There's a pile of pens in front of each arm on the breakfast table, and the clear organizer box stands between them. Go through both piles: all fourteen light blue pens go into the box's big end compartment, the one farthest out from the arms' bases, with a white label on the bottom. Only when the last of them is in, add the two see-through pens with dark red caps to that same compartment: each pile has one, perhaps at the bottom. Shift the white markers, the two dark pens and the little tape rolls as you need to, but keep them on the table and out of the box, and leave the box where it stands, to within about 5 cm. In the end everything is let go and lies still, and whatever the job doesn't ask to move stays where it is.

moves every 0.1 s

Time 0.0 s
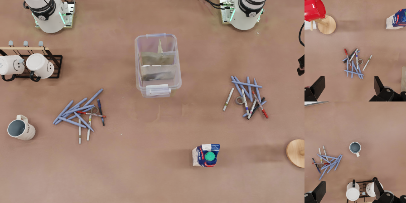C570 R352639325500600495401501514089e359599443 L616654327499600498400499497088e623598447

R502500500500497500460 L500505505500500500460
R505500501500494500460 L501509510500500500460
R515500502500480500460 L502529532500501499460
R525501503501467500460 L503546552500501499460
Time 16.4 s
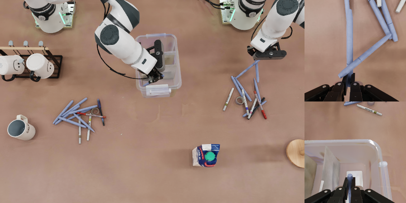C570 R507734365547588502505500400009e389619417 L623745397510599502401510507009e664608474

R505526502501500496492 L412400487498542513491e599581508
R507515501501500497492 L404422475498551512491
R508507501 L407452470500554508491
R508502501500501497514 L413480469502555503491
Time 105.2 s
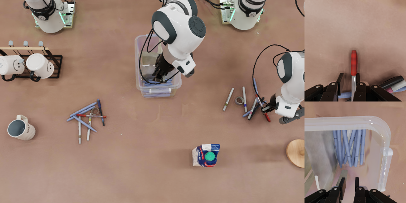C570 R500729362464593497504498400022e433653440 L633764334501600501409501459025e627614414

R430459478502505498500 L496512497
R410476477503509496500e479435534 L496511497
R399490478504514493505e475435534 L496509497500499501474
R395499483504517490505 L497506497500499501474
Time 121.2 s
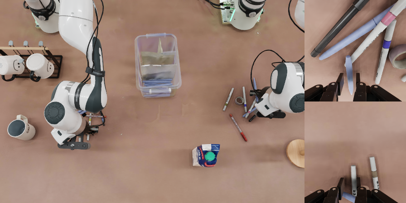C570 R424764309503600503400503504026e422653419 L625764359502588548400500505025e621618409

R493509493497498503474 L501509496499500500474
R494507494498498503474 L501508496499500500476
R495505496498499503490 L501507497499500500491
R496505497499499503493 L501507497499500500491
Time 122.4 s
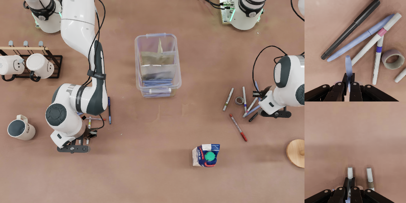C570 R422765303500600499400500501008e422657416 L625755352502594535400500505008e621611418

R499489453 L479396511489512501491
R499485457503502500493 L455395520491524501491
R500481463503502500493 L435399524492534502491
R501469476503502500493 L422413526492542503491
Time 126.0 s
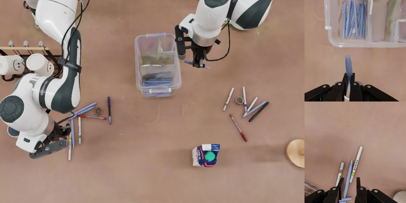C570 R405733300498600497410497456026e417642419 L543710367500600500493500600008e613597453

R503498610505446499500e508434583
R502500595505455498500e498444569
R500499579505464498500
R498498553504478498500
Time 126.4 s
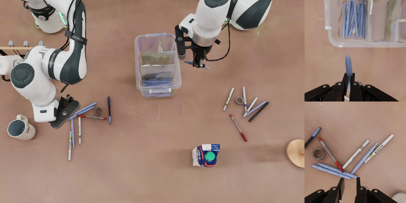C570 R407733323498600497438496421026e421631438 L543710367500600500493500600008e613597453

R497498534504487498500
R497497521504494498500
R497497514504496498500
R498496512504497498500
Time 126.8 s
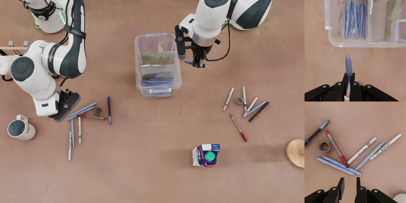C570 R406733327498600497443497418026e420627442 L543710367500600500493500600008e613597453

R499496512504497498500
R501497511503498498500
R504497509503499497500
R505498507502500497500
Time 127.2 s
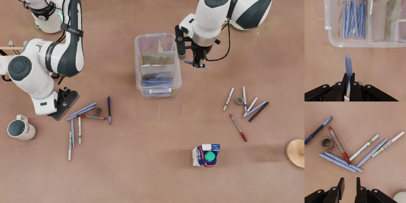C570 R405732329499600500445499416026e418625442 L543710367500600500493500600008e613597453

R504499504
R502501502
hold
R499502499
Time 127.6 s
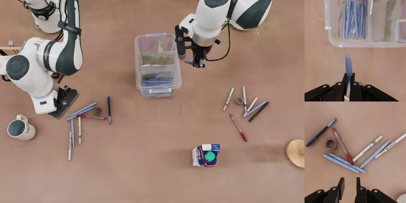C570 R407732330502600501445502416026e416623442 L543710367500600500493500600008e613597453

R499502498
R498501498
R498501497
R498501497
R498501497
R498501497
R498501497
R498501497
R498501497
R498500497
R499500498
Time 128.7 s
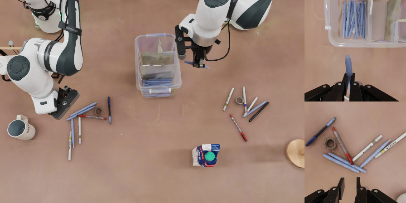C570 R406732330501600501445501417026e417624442 L543710367500600500493500600008e613597453

R500500498
hold
hold
hold
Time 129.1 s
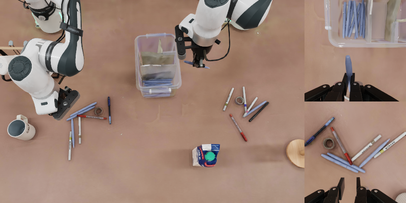C570 R406732330500600500445500417026e417624442 L543710367500600500493500600008e613597453

hold
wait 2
R500499499500503499500 L496500499
R500499498499506499500 L492500499500500502491
R498501493497519497500 L474500498500499506491
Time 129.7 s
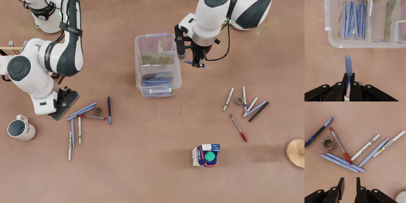C570 R406732330500600500441500419026e417625442 L542710368499600500493500600008e613597453

R496504489495531495500 L457501496499499510491
R492517485492543494500 L440502493499500515491
R487529482490550494500 L428505492499501519491
R485544484490548497500 L427512491499501521491
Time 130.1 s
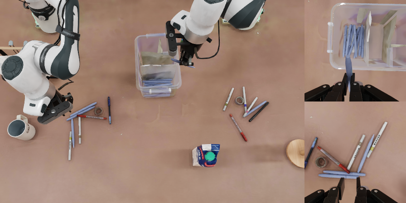C570 R406735325507599493413502451026e420628441 L526708368483599499491500600008e611598452

R484555487491544499500 L429518489498502522491
R488560492493531501500 L448530490498502521491
R489561495495519502500 L465539491498502520491
R492550498497510502500 L485549493498502515491
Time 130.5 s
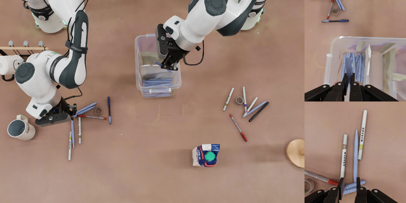C570 R403752323504599486402501479026e425637438 L509713366460592499491498600008e606600445

R493539498497505501500 L500556495497502511491
R497521496497503500500 L507557497497502506491
R500508495497502500500 L509557498497501502491
R502500495 L508551498
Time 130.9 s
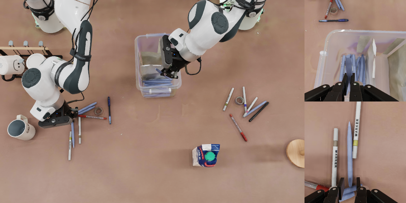C570 R401760323502599486401500483026e427642436 L510728366453588498491498600008e603603438

R503498496 L506546498
R503500496 L505535498
R502503497 L504525498
R502509497 L503515498e492505494
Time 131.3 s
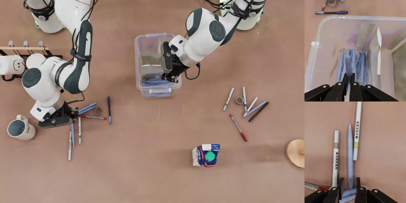C570 R402760322503599485401500483026e427642435 L511737366453588498491497600008e600606433

R502514497 L502509498498502500491
R501514496 L502506497497502500514
R500513496 L502505497497502500512
R499509496 L502505497497502499512
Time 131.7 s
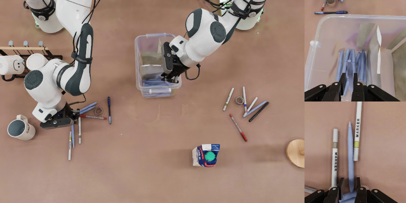C570 R402764322503599485401501484026e427643434 L511738366453588498491498600019e600606433

R500506496 L502505497498502499500
R500504497 L501499497
R501504497 L501492498
R501504497 L503470498
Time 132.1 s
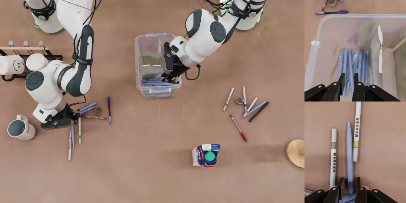C570 R402765322503599485401501484026e427644434 L511737365453588497492499600020e600606434

R501504497 L505450499
R500503497 L526446499
R500502497 L547449500
R500502497 L576468500501496496500
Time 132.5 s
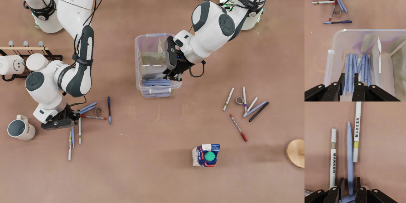C570 R402765322503599485401501484026e427645433 L514723361450587496492500600020e605602441

R500502498 L597486501501494494500
R500502499499498500474 L609498502501492492505
R500501500499498500474 L611502503502491491505
R500501501500499500475 L608502504502491491505
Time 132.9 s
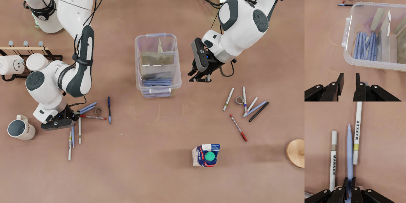C570 R402765321503599483401500483009e427645433 L543721357455589492482500598025e614598450

R500501502500500500491 L606500504502490491500
R500501502500500500492 L604499504502490491500
R500500502501500500492 L604499504503490492500
R500495502501500500492 L603499504503489492500e525497529
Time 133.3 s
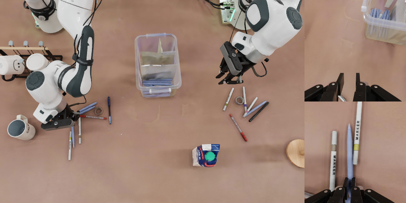C570 R402765321503598483401500483008e427645433 L573722354462592488471500596025e620596457

R500490502 L602499504503489492500e523498525
R500480505506500501492 L600501504504488492500
R499470508511500501492 L596503505505487493500
R500445512516500502492 L595511504505487493500
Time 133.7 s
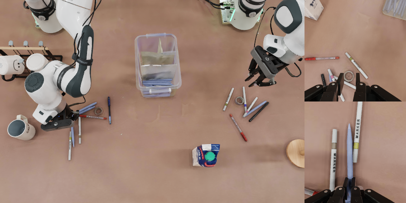C570 R401763322501599489402499481008e427644433 L603722351469594485460501592025e626596460

R500424513518501502492 L596519503505487493500
R511408517512495501492 L592526503505488493500
R523400522506488499492 L589533501506490493500
R543407538501474497492 L568530500505493493500
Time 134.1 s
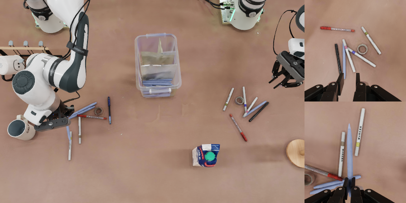C570 R404740322498600497404497472008e424637438 L629727351474595484448500585025e628596457

R559417553499462496492 L549525497505496494500
R567444566499453495492 L527516496504499495500
R568467572500449494492 L515510497503501496500
R563487571500447494492 L510506499502501496500
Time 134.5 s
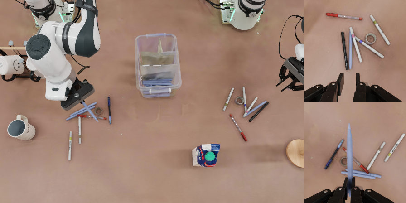C570 R428722336503600493428498431008e421624456 L637731350477596485445499583025e629597452

R558497567499446494492 L508504501502501496500
R556499564500446493492 L508504502502501497500
R556498562501446492492 L507504503502501497500
R548496554502454492492 L507503502
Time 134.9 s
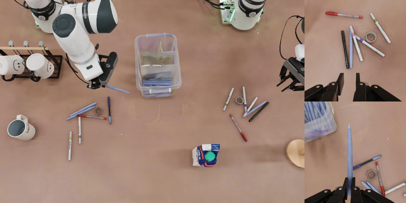C570 R448722353511599494476497403008e415617468 L638732350478597486446500584025e629597451

R541496546503460493492 L505503502
R523497532504474495492 L503502501
R509497521504485496492
R499497512504493497492
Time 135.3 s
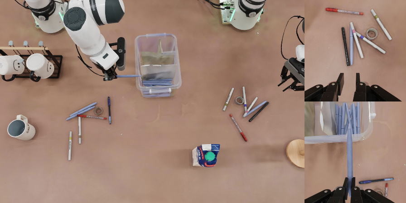C570 R458722361516599498502498400008e411614469 L639732350479597487446500584025e629597450

R496496508503496498492 L498499499
R494497508503498498492
R494498507503498499492
R494498508503499499492
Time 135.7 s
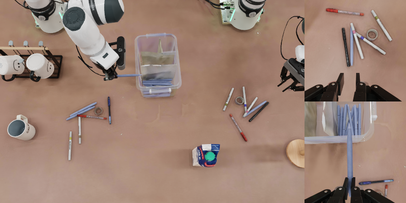C570 R458721361516599498504498400008e410613468 L639732350480597487445500584025e629597450

R494498508503499499492
R496498507503499498492
R499497507503500498492
R502497505502500498492
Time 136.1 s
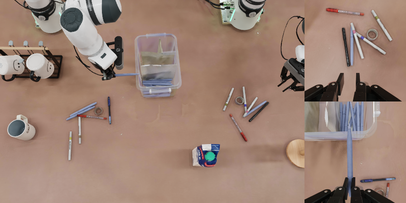C570 R456721362516599500505500400008e408611467 L639732350480597487445500584025e629597450

R503497504
R502499502
R501500500
hold
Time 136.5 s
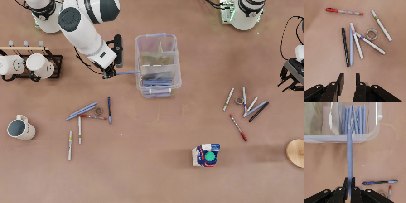C570 R457721364518598502506501400008e405609466 L639732350479597487445499584025e629597450

R499501498
R498501497
R498501497
R498501497
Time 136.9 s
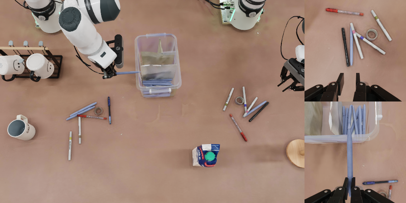C570 R457721364518598502505501400008e405610466 L639732350479597487445499584025e629597450

R498501497
R498501497
R498501497
R498501497
R498501497
R498501497
R499500498
R499499498
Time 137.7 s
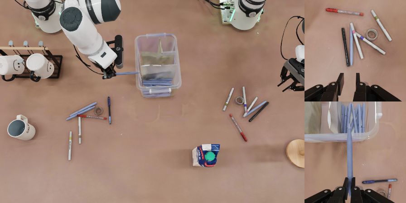C570 R457721363517599501505500400008e406610467 L639732350479597487445499584025e629597450

R500499498
R501498499
R502498500
R502498500
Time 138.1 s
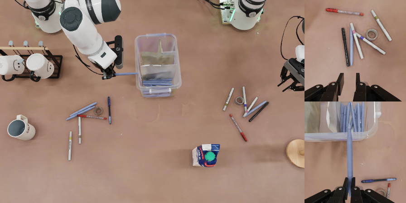C570 R456721363516599500505500400008e407610467 L639732350479597487445499584025e629597450

R502499501
hold
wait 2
R504500502 L497500498500500499500
R507500502501500501492 L495500494500499498500
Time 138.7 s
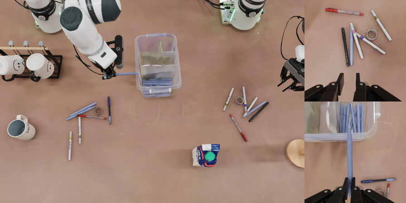C570 R457721363516599500505499400008e407611467 L639732350480597488446499584025e628597450

R522500502501500505492 L483500481502496495500
R535501502500500510492 L472501468504494493500
R546502501499500517492 L460511453507492490500
R551504499498499522492 L453523444508491489500
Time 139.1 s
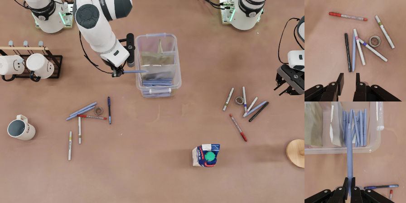C570 R467719365510599503504502400008e412615466 L631730343488599490441501581025e626598446

R553506496497499526492 L453542440510490489500
R554507493496499527492 L456557440510490489500
R554506490496499527492 L469566452508492492500
R554503488496499526492 L480570463506495494500
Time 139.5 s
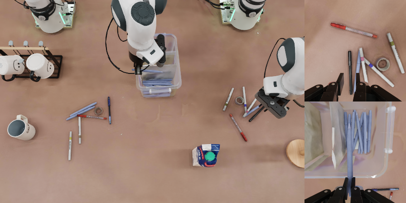C570 R484722368485599502504503400008e426631462 L618743329498600498435500576025e620605427

R548504486496499523492 L491564477503497496500
R542504485496499521492 L498554485501498498500
R528513484496498515492 L499536490
R518520485496498510492 L497521493
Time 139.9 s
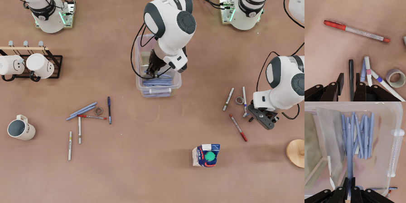C570 R494729368465594502503503400008e435649450 L618758326501600502434499575025e617614414

R510525486496498505492 L496510493
R508526490497498502492 L496504494
R508517493 L495503495
R511509493498499497492 L496504496
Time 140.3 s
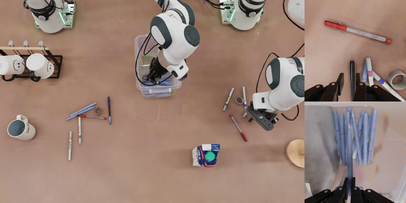C570 R493741367458591501504503400008e437659446 L618759326501600502434499575025e616615413

R513498492497499495492 L496507496
R514491493498499494492 L496509497
R514489494498500494492 L496515497
R514489494498500494492 L496521498
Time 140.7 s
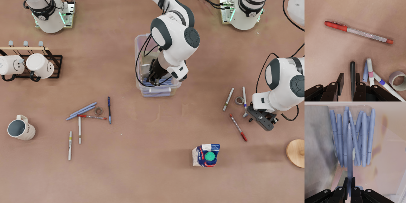C570 R493743366458591500504502400008e437660446 L618760325501600501434500575025e616615413

R514489494498499494514 L496522498
R514489494498499494513 L496522498
R511489496499500495513 L495517497
R507490499500500496500 L495512496
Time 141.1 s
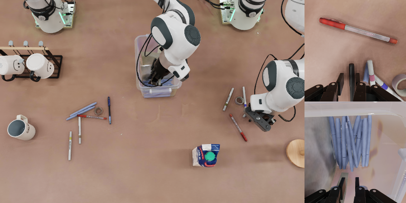C570 R496742365460592498505500400022e437659446 L618764326501600501435500576025e616617410

R505486500501501497500 L495509496
R503481501 L495508496499498502500
R500460501 L495508496499498502500
R496443501 L495508496499498502500
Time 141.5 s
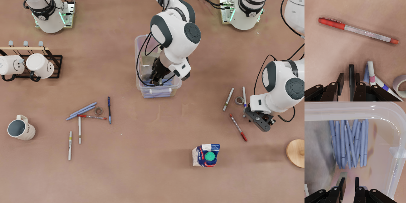C570 R497737364463593498505499400022e436657446 L618765326502600502435500576025e616618410

R476440495 L495508496499498502500
R458444487501499500500 L495508496498498502500
R432463479502496498500 L495508496498498502500
R413481477503493496500 L496507497
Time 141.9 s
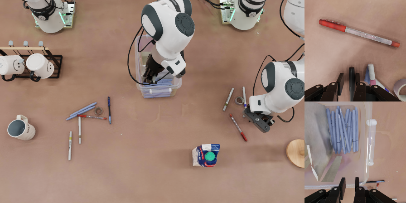C570 R488722356466594497505498400022e434647448 L617766325500600500433500575025e616618409

R402495477503490493505e481444547 L498504499500499501474
R397501482504488490505e476444542 L499502500500500500474
R397503485505487488500 L500502500500501500475
R401504488506487486500 L500499502500501500491e495499501
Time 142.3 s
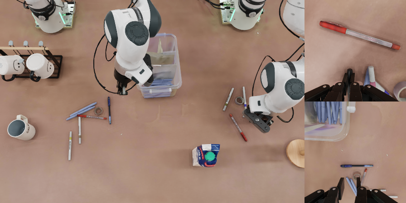C570 R460720343474596493516497401026e428634455 L616766324500600500432500574008e616618409

R406505488507487484500 L500499502500501500491e495499502
R409504487507486483500 L501499502500501499492
R413505486508486483500 L502495502
R416507484508486483500 L502491502
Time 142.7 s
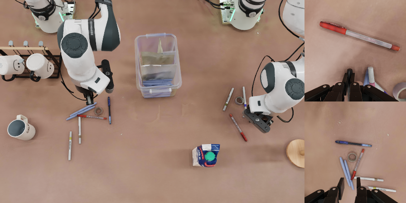C570 R430721335488599496527499404026e419623452 L616766324499600500432500573008e615618409

R418515481508485482500 L502476502
R420522478507485482500 L502461502
R427528479507486483500 L503453502
R434530479506487485500 L503449504
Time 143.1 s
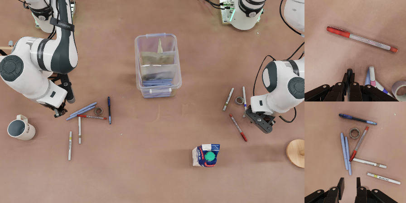C570 R403727326504600502538501408026e409618438 L616760322499600499432500573008e615616411

R457522486505489489500 L508459498
R477514491503491493500 L512472492
R499505497502493496500 L516484487502502498492
R511500502502494497500 L517493483502502498492
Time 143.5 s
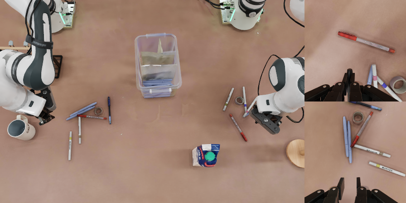C570 R391732322510599504543500410026e403619429 L617752319498600498431500573008e616614414

R513499504502495498500 L515504486502503498492
R510499505502496498500 L513513491502503498492
R506499505502496498500 L509522496503503498492
R505499506502497499500 L505525499502503498492
